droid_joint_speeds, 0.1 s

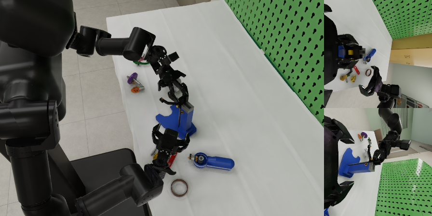R joints 10 -31 13 -106 -27 12 39, 427 -102 166, 49 85 -20, 84 -52 -14, 105. L joints -22 31 -32 -110 20 46 -37, 489 13 204, 35 -79 -50, -92 -40 0, 43. Camera 242 -662 1050, 14 60 -79, 97 -23 0

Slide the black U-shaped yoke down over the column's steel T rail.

[0.00, 0.00, 0.00, 0.00, 0.00, 0.00, 0.00, 0.00, 0.00, -0.02, -0.02, 0.01, -0.02, -0.02, 0.01, 0.71]
